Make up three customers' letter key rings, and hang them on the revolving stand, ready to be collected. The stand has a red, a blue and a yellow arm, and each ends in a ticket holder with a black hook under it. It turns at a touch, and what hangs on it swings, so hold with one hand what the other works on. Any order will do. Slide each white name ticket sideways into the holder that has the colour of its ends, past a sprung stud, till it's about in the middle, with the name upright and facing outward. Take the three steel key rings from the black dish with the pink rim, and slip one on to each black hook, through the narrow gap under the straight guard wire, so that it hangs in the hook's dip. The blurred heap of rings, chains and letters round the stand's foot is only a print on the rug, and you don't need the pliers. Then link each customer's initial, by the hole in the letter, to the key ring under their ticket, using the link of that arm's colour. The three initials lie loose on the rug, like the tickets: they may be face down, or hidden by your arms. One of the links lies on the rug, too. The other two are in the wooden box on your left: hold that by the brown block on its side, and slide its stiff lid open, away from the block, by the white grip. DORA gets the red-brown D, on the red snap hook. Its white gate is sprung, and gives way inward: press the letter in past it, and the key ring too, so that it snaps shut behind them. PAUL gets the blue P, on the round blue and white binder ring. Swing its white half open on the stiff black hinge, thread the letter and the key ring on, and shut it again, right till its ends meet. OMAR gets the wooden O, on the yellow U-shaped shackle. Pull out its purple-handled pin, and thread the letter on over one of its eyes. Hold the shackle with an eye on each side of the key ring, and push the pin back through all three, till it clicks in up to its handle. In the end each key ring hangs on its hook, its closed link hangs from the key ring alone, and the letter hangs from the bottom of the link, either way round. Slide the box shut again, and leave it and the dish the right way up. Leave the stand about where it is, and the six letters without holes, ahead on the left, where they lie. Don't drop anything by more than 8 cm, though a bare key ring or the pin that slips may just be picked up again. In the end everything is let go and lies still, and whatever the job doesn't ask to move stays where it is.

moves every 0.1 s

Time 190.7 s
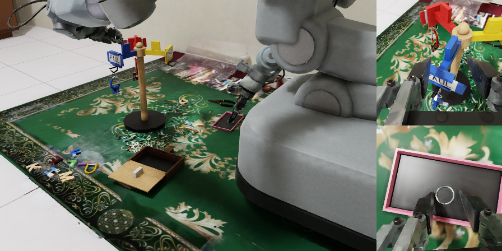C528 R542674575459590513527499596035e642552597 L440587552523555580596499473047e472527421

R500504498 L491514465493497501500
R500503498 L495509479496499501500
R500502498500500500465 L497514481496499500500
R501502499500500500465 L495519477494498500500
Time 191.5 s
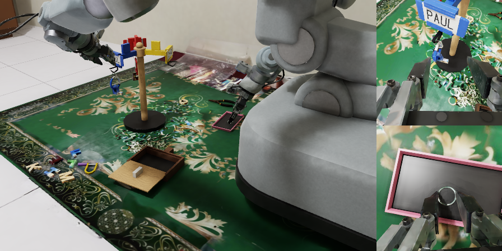C528 R542674574458590512527499596023e641553596 L435599535517567572598498478047e475522414

R502502501 L492527473493497501500
R502502501 L496518481495498500500
R503502500 L496519483496498500500
R503502500 L494523479495498501500
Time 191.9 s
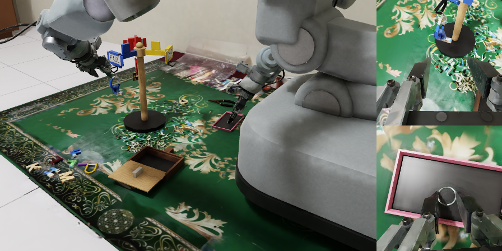C528 R541674574458590512527499596023e641553596 L433606528515571568598498481047e475522413

R503501501 L493530473493497501500
R503501501 L495519482495498500500
R503502500 L496519483495498500500
R502502500 L494524480494498501500
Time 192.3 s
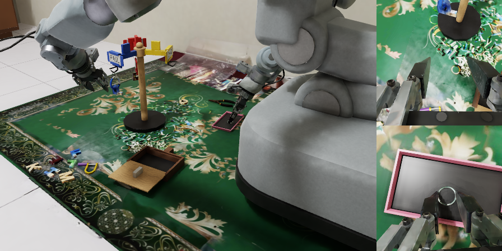C528 R542674574458590512527499596023e641553596 L430615520512577563599498484047e476522412

R502502500 L495530476493498501500
R502501500 L497520484496498500500
R502501500 L497520484496498500500
R502502500 L495525481494498501500
